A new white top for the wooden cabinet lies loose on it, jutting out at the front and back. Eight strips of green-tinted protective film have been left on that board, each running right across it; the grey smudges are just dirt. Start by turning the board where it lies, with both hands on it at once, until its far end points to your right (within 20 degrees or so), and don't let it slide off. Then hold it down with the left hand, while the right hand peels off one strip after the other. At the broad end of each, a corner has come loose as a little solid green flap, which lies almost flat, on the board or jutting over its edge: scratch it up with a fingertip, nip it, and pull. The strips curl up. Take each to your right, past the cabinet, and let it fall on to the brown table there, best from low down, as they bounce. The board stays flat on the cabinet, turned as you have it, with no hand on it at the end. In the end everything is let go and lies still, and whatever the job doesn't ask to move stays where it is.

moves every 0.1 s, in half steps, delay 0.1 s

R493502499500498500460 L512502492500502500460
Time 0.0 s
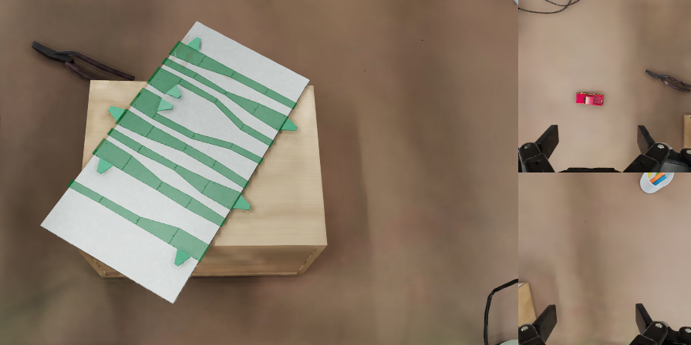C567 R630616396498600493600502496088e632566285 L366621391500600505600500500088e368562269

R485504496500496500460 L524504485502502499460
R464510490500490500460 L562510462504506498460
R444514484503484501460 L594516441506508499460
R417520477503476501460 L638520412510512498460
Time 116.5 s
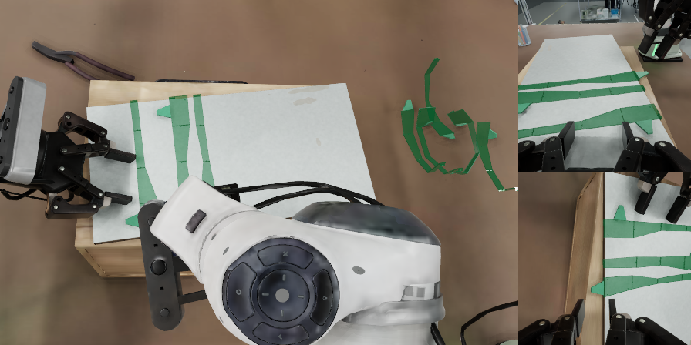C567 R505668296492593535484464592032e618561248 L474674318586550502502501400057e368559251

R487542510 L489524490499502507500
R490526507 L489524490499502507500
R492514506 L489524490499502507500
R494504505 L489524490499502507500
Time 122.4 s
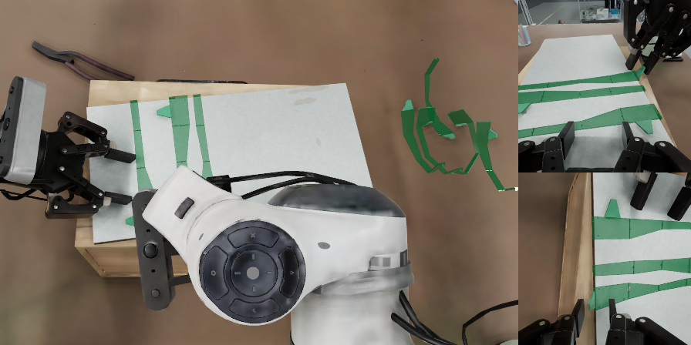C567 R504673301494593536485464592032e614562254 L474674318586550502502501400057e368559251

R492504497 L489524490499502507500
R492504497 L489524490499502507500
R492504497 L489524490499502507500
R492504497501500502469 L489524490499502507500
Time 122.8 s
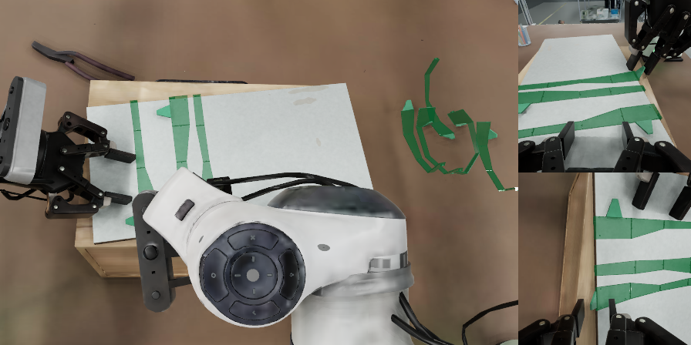C567 R504673301494593536485464592032e614562254 L474674318586550502502501400057e368559251

R493502499501500502469 L489524490499502507500
R494502501501500502472 L489524490499502507500
R495500503501500502481 L489524490499502507500
R496500502500498500490 L489524490499502507500
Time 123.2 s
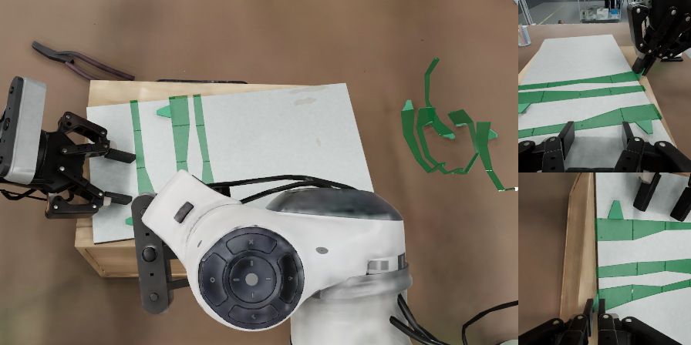C567 R503673301493593536486464592002e614562255 L474674318586550502502501400057e368559251

L489524490499502507500
L489524490499502507500
L489524490499502507500
L489524490499502507500
L489524490499502507500
L489524490499502507500
L489524490499502507500
R498488501 L489524490499502507500
R498478501 L489524490499502507500
R498458501497500499498 L489524490499502507500
R498438501 L489524490499502507500
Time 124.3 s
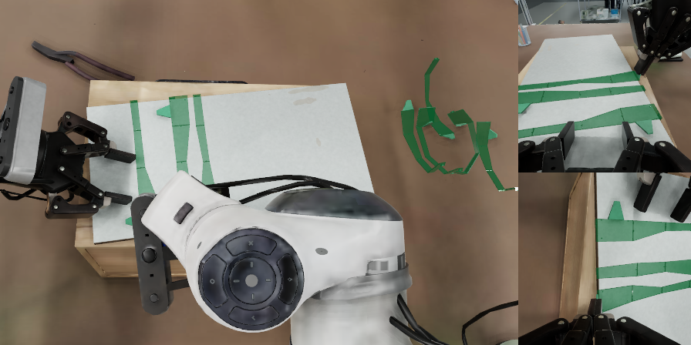C567 R503673301493593536485464592002e614562254 L474674318586550502502501400057e368559251

R503402501494500501498 L489524490499502507500
R511374499493500499498 L489524490499502507500
R541344503492502497498 L489524490499502507500
R561326509491502495498 L489524490499502507500
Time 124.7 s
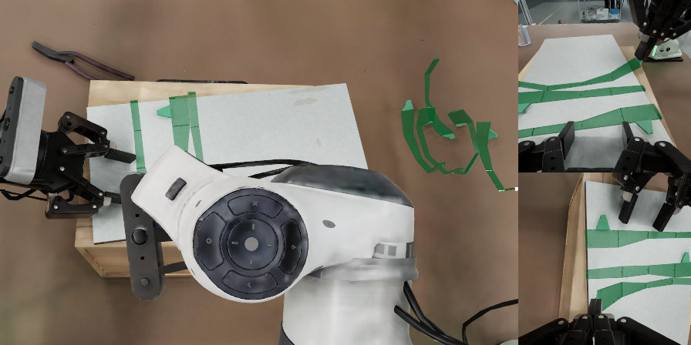C567 R501660303492594532484467593002e617561250 L474674318586550502502501400057e368559251

R604356540490502493498 L489524490499502507500
R639394566489502494498 L489524490499502507500
R662444588487502495498 L489524490499502507500
R675478597483502497498 L489524490499502507500
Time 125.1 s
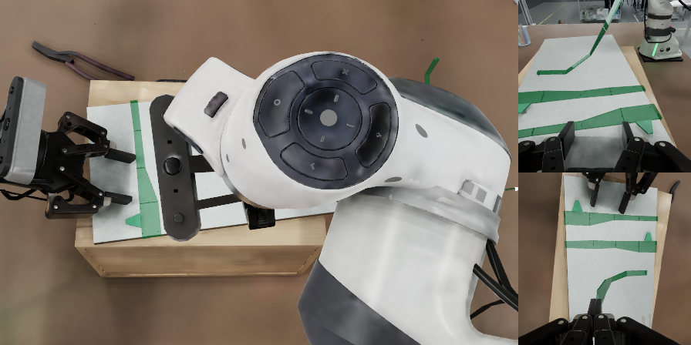C567 R515641314494595530484470594002e625561242 L474674318586550502502501400057e368559251

R678498598483502497498 L489524490499502507500
R676504594481502498498 L489524490499502507500
R673502592481502498498 L489524490499502507500
R668498590482500500498 L489524490499502507500
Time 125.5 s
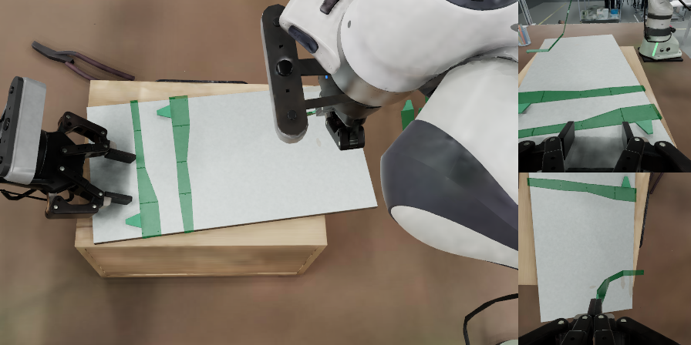C567 R541641335497597524484476596002e631561239 L474674318586550502502501400057e368559251

R663504589482500500498 L489524490499502507500
R658512588481500502498 L489524490499502507500
R649540583481500502498 L489524490499502507500
R640566583479500503498 L489524490499502507500
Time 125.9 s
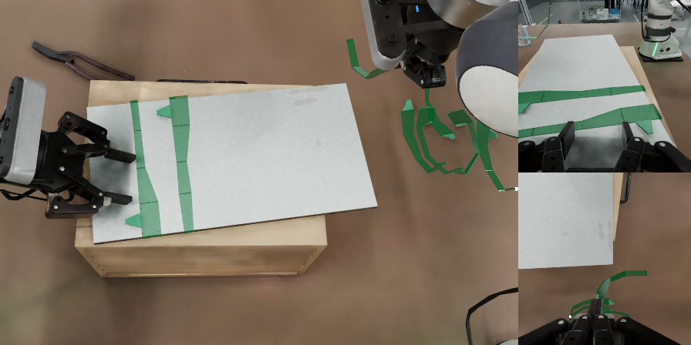C567 R566643353498598518484482597002e633560243 L474674318586550502502501400057e368559251

R619606575481500502498 L489524490499502507500
R600632573482500504498 L489524490499502507500
R581658564484500503498 L489524490499502507500
R568670556484500503498 L489524490499502507500
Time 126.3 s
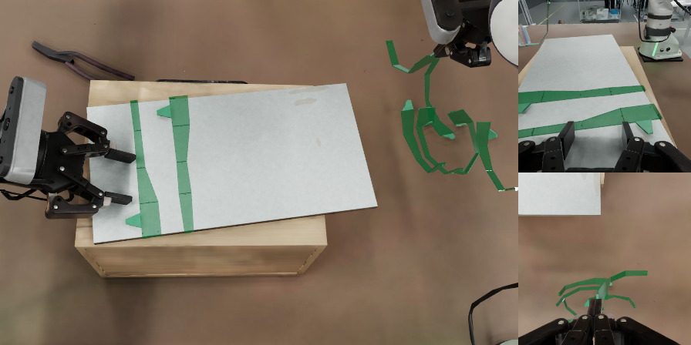C567 R585660366500599510484490598002e631560253 L474674318586550502502501400057e368559251

R562676553486500502498 L489524490499502507500
R560676554486500502498 L489524490499502507500
R554660550486500502498 L489524490499502507500
R550644545488502503498 L489524490499502507500
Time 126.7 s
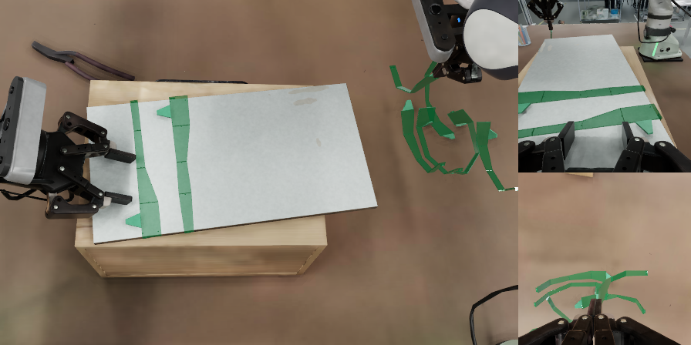C567 R596687373501600503483497599002e627562271 L474674318586550502502501400057e368559251

R533602538491502504498 L489524490499502507500
R519566531494502505498 L489524490499502507500
R504528522496504506498 L489524490499502507500
R496504515498504505498 L489524490499502507500
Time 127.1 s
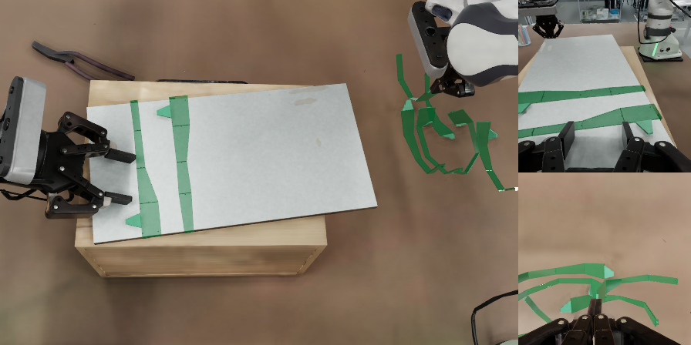C567 R601703378502600499483501598002e624566283 L474674318586550502502501400057e368559251

R493490508500504504498 L489524490499502507500
R493488503500504504498 L489524490499502507500
R494488501 L489524490499502507500
R495490498 L489524490499502507500
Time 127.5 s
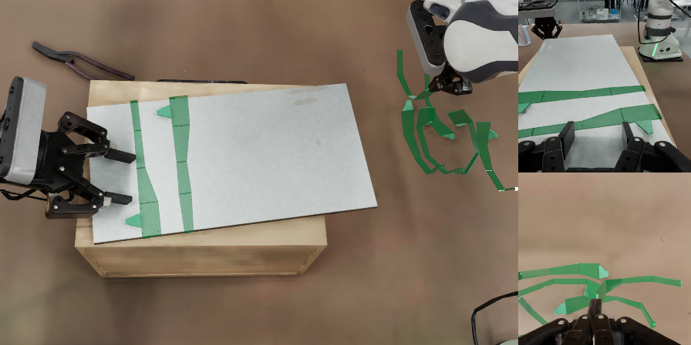C567 R601703379501600499483501599002e623567285 L474674318586550502502501400057e368559251

R496490497 L489524490499502507500
R498492496 L489524490499502507500
R497492495 L489524490499502507500
R497494495 L489524490499502507500
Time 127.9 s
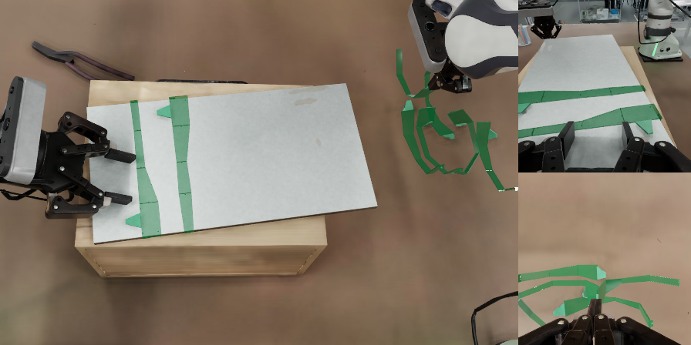C567 R601702380500600499485501599002e623567285 L474674318586550502502501400057e368559251

R498494492 L489524490499502507500
R499496494 L489524490499502507500
R501498493 L489524490499502507500
R504498494 L489524490499502507500
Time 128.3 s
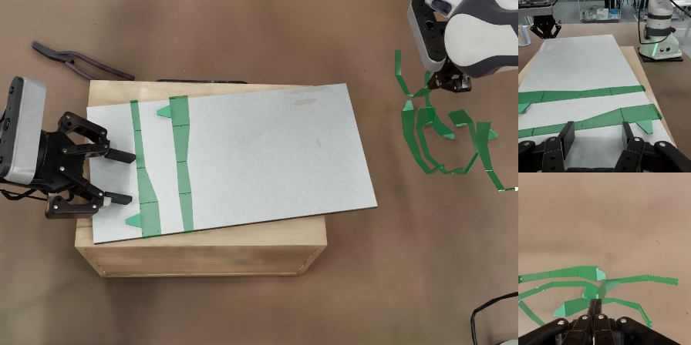C567 R600702379499600499485501599002e623567285 L474674318586550502502501400057e368559251

R502500495 L489524490499502507500
R503500496 L489524490499502507500
L489524490499502507500
L489524490499502507500
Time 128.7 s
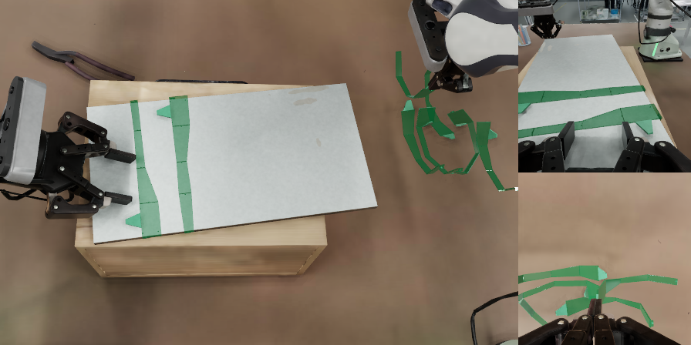C567 R600701379500600499485501599002e623567285 L474674318586550502502501400057e368559251

L489524490499502507500
R501500497500500500529 L489524490499502507500
R501498497500500500529 L489524490499502507500
R495486498500504500527 L489524490499502507500
R489474496502508499518 L489524490499502507500
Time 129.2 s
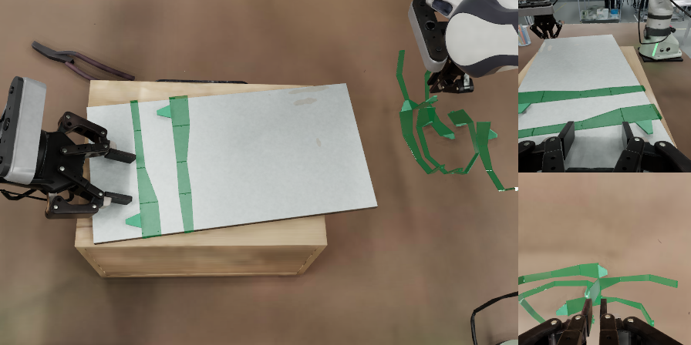C567 R600701379500600499485501599022e624566284 L474674318586550502502501400057e368559251

R472442493504520498509 L489524490499502507500
R457412487505532497500 L489524490499502507500
R437374483506544495500 L489524490499502507500
R424346480509552491500 L489524490499502507500
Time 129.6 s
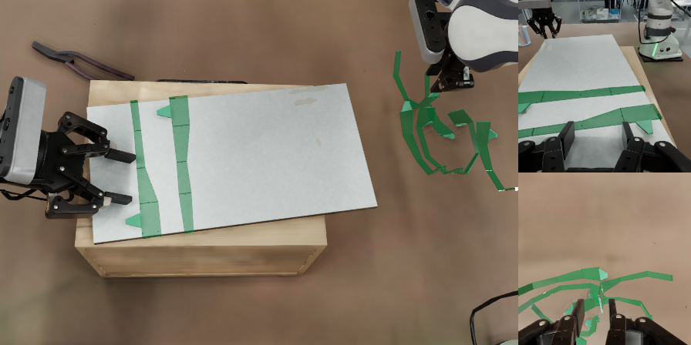C567 R595692377499600499497501600032e624564278 L474674318586550502502501400057e368559251

R406340478511558490500 L489524490499502507500
R391346474513562490500 L489524490499502507500
R368382469512564488500 L489524490499502507500
R352412467512564488500 L489524490499502507500
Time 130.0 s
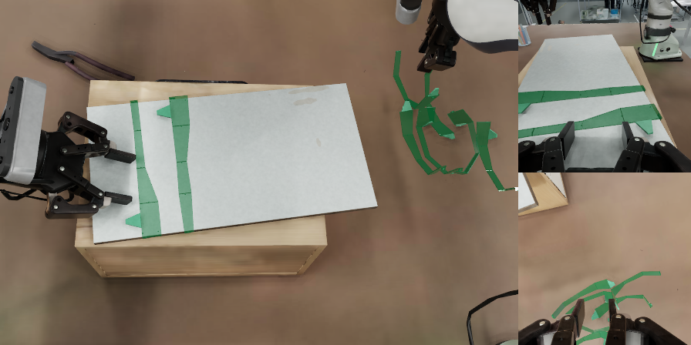C567 R579668371502600504525496597032e625561267 L474674318586550502502501400057e368559251

R337454468509564487500 L489524490499502507500
R330482471509566487500 L489524490499502507500
R323502476509566487500 L489524490499502507500
R319512481509566487500 L489524490499502507500
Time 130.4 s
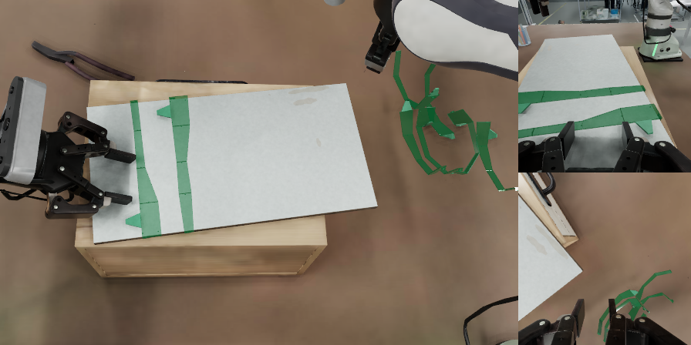C567 R554660361507600506553491584032e620562267 L474674318586550502502501400057e368559251

R313514483510566489500 L489524490499502507500
R310514485510566489500 L489524490499502507500
R306514487510566489500 L489524490499502507500
R304512486510568489500 L489524490499502507500
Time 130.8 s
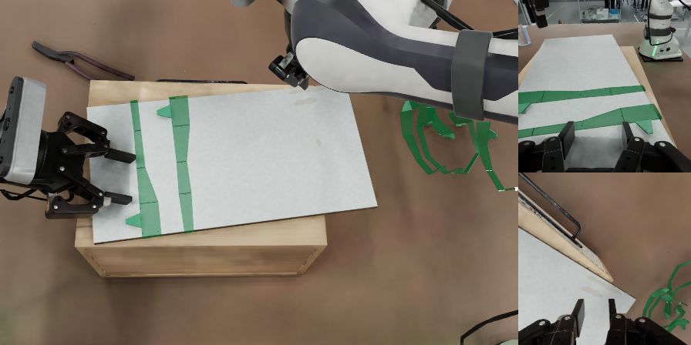C567 R528660352514599507576485563032e609567275 L474674318586550502502501400057e368559251

R302514486511568490500 L489524490499502507500
R297516486513568490500 L489524490499502507500
R308518490511564490500 L489524490499502507500
R323520494511558490500 L489524490499502507500
